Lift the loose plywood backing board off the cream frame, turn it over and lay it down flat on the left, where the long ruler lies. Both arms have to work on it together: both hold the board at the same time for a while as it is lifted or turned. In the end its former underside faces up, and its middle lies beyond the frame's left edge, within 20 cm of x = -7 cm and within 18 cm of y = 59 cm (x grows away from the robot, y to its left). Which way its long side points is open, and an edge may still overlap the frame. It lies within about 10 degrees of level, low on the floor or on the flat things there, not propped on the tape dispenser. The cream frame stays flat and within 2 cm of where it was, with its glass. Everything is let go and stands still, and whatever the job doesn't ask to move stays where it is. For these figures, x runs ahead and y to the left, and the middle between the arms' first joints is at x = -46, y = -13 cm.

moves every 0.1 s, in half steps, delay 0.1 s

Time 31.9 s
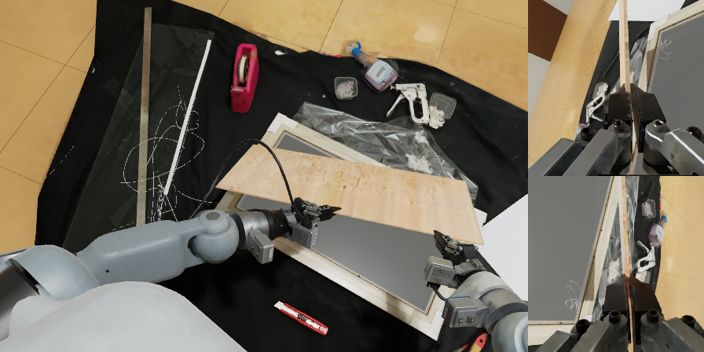C567 R589718315488562577505423563003e578672168 L541727330590532531494577437004e391683276

R493428568499484491498 L490446537496482490498
R493452546500490493498 L492464526499488494498
R495470529501494497498 L494476518500494496498
R494482520 L495486510
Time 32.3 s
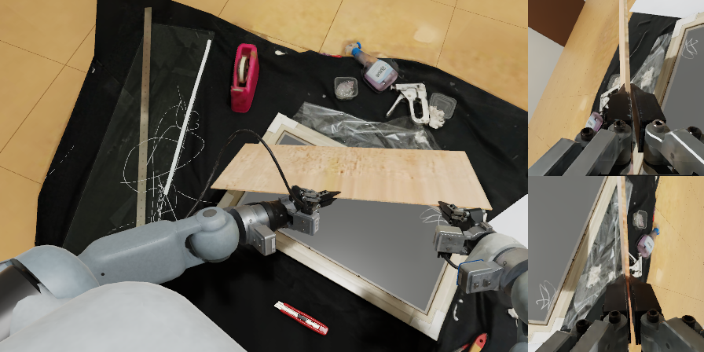C567 R589707325484565574495424565003e583671182 L540719335588529539504575434004e391683273

R494482520502496499498 L495486510501496497498
R494482518501496497498 L496486509
R494480518 L496486509501496497498
R496482517502496499498 L496486509
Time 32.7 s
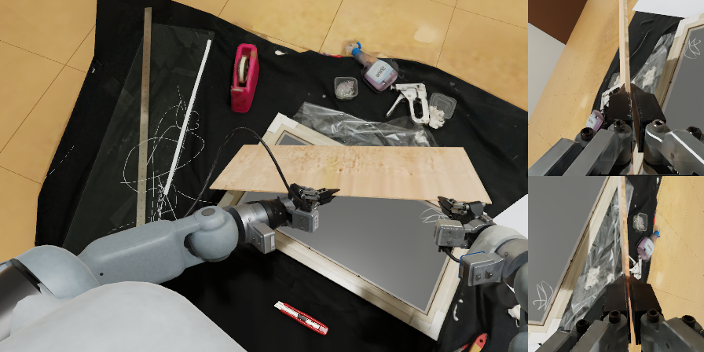C567 R588706327484566573493425566003e584671185 L540718336587528540506575434004e391683273

R496488512 L497490507
R496492509 L499492506
R497492507 L499494506
R497492507 L499494506
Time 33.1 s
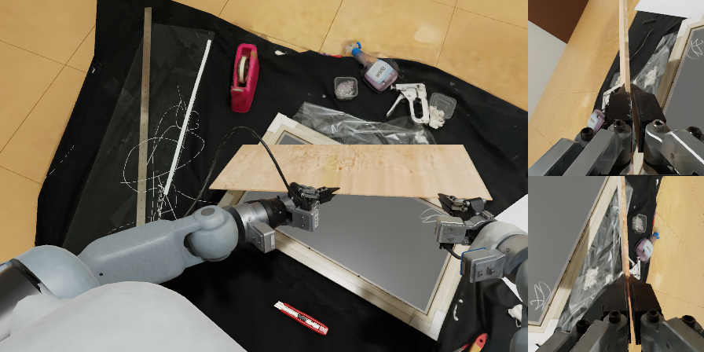C567 R588705328483566573493425566003e585671186 L539717337587528541507575434004e391683273

R495492508 L499494506
R497494507 L498496504
R498496504
hold
hold
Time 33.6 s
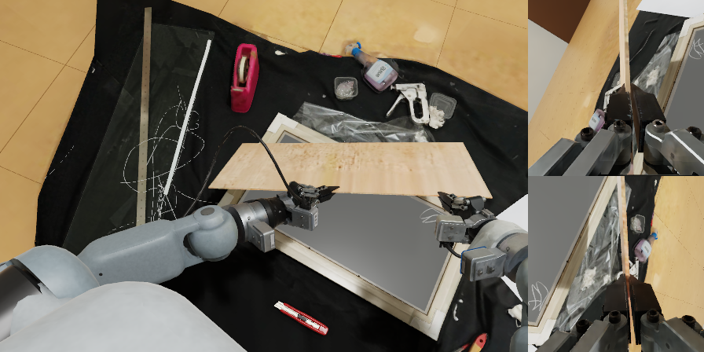C567 R588704328483566573492425566003e585670188 L539717337587527541508575434004e391683272

hold
R495480522498496497538 L497484511496494498498
R489460542497490495538 L494470520494488494498
R482440528500492496529 L495464522495490491498
R481438500499498498510 L495470519496492493498
R482450490 L495480515497494495498
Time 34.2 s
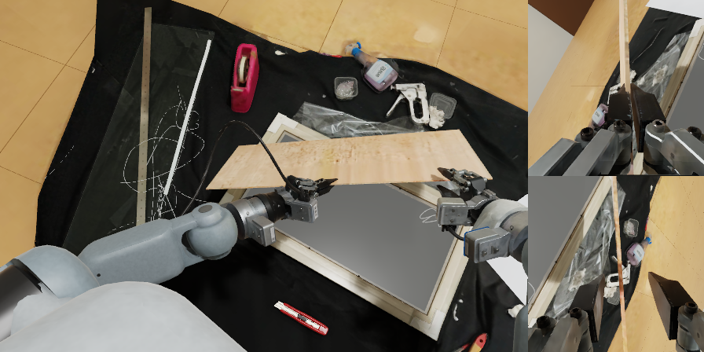C567 R585695333481567572488426566038e587668194 L538712341585526546514572432004e391684271

R494444468 L485460533491486489498
R502442442 L474438556486478485498
R508460429 L469434564488478484498
R502484428 L471446556488482484498
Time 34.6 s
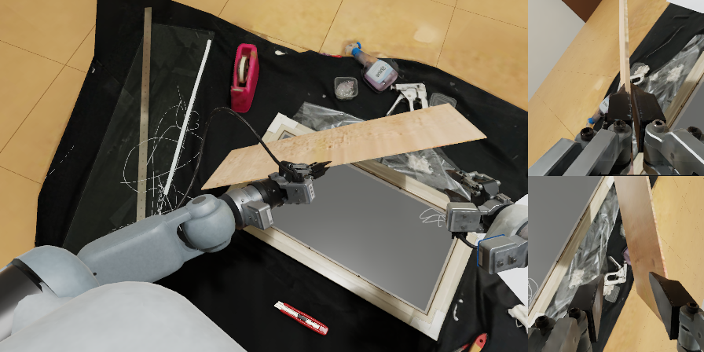C567 R585684326481567572487426566039e589665189 L533704349581524553527565429004e392685268

R501498426 L470456551488482484498
R499498456 L481472530495490491498
R499506456 L478474530495490491498
R497512438 L470470539487488487498
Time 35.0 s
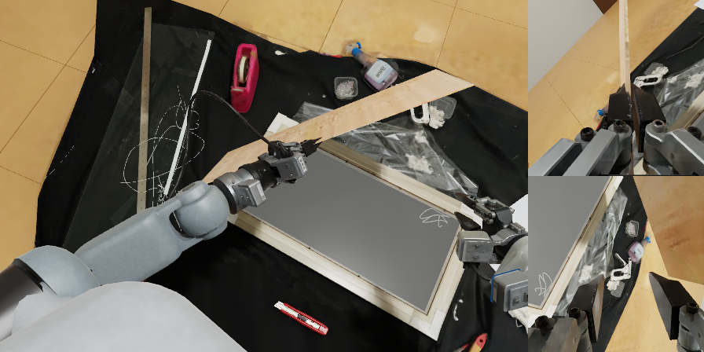C567 R585683314482567572487426566039e590662176 L528697358577521560540557428003e393686265

R505516424 L463462551486484485498
R502518431 L460464553488484484498
R501522436 L456466551487484482498
R499522442 L457470548488486484498
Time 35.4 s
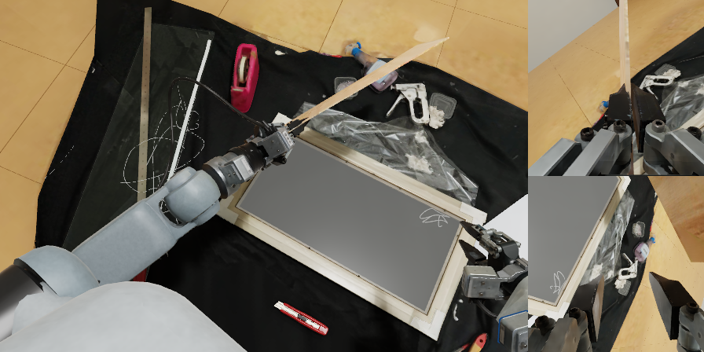C567 R586686299482567572487426566039e587656160 L519691369572520567555543428003e396688262

R498520452e491460444 L455474545488486484498
R498518459e494462452 L450476545485484483498
R498518463 L454478540488486484498
R498514473 L450478538489488483498
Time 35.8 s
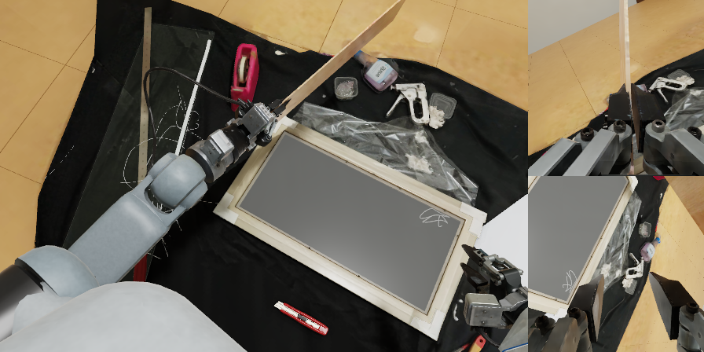C567 R587689292482567572487426566039e586650150 L510687377567519571565530430003e398689259

R497510480 L446480538486486481498
R498508485 L447484535488486484498
R499506491 L446486531488488484498e500500493
R500504496 L440488532486486481498e496498493
